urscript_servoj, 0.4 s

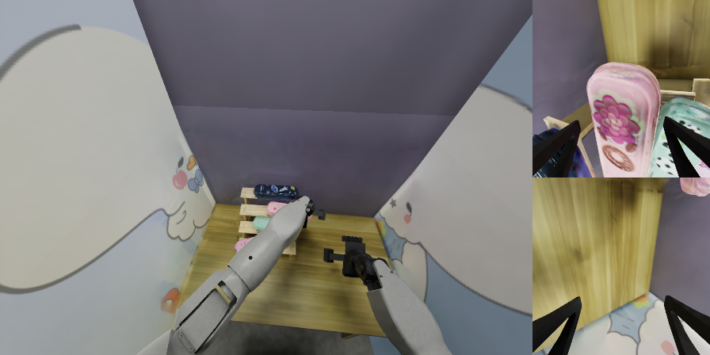R joints 17 -20 8 119 78 -24 64, 454 -247 235, 57 -7 -82, 81 -10 57, 88. L joints 30 4 -47 -73 -68 28 63, 655 -98 217, 48 -11 -87, -84 22 -49, 89. Torso joints -100. Base. Camera 156 57 932, 72 0 -69, -1 -100 -1
servoj([0.2956, -0.3492, 0.1445, 2.0747, 1.3534, -0.4160, 1.1101]) # right
rq_move(4) # right
servoj([0.5195, 0.0778, -0.8173, -1.2773, -1.1924, 0.4960, 1.0976]) # left
rq_move(2) # left
set_torso([-0.100])
set_base([0.000, 0.000, 0.0000])

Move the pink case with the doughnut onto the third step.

rq_move(1) # right
servoj([0.5063, 0.1469, -0.8292, -1.4737, -1.2199, 0.5432, 1.2429]) # left
rq_move(0) # left
set_base([0.000, 0.000, 0.0007])
